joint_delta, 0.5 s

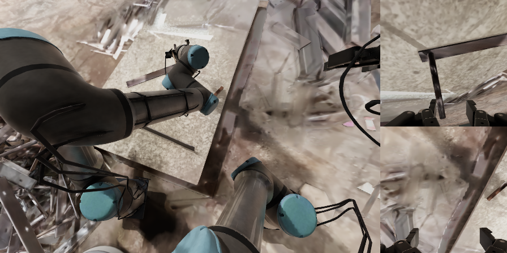R joints 44 -127 110 -95 -71 -41, 371 -372 423, 47 -2 -88, 2 100 -1, 88. L joints 47 -65 107 -154 -39 -47, 691 133 169, 70 42 -58, -36 91 22, 48. Camera 60 -7 758, 37 6 -93, 6 -100 -5

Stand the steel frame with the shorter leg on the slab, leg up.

L602498464857271768499
